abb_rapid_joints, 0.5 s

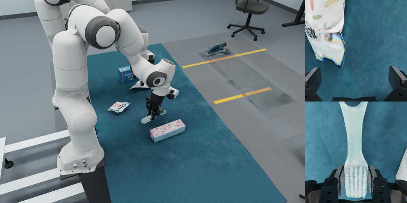R joints 14 9 1 -145 1 135 -42, 364 -145 60, -31 -7 -95, 21 -98 0, 30. L joints 15 -6 -35 -152 -8 143 -71, 379 115 117, -8 0 -100, 22 -97 -2, 85. Camera 49 -974 934, 28 70 -66, 93 -36 1
T_ROB_R: MoveAbsJ [14.4,8.5,1.2,-144.6,1.1,134.5,-42.1], vmax, fine, tool0;
T_ROB_R: g_MoveTo 29.6;
T_ROB_L: MoveAbsJ [14.5,-5.7,-34.5,-151.9,-8.0,142.5,-71.0], vmax, fine, tool0;
T_ROB_L: g_MoveTo 84.8;

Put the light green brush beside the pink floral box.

T_ROB_R: MoveAbsJ [12.9,-4.8,0.7,-164.8,0.6,142.1,-43.9], vmax, fine, tool0;
T_ROB_R: g_MoveTo 0.0;
T_ROB_L: MoveAbsJ [5.6,-10.0,-41.6,-153.8,-22.6,134.9,-90.4], vmax, fine, tool0;
T_ROB_L: g_MoveTo 84.5;
